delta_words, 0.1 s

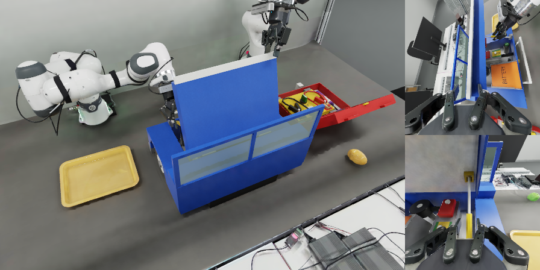R -93 809 858, 31 67 -68, -91 0 -41, 42. L 259 549 965, -18 79 -58, -42 48 77, 52. Camera 1077, 0 71 70, 100 0 0

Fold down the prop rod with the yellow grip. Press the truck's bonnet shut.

R up 2 tipaway 0 open 1 L right 0 tipaway 0 close 1
